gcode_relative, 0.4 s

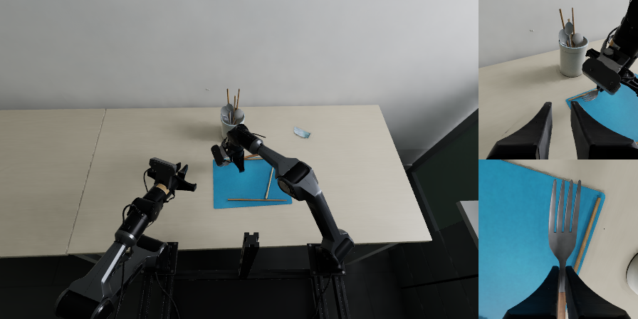R 378 37 80, 13 6 -99, 94 31 14, 6. L 247 214 246, 86 -31 -42, -34 -94 0, 18. Camera -188 39 1046, 51 -2 -86, 0 -100 2

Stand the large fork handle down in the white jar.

T1 G91 G1 X3.6 Y0.3 Z13.5 A2.3 B-1.3 C-2.7 S0.0
T2 G91 G1 X0.0 Y0.0 Z0.0 A0.0 B0.0 C0.0 S18.9
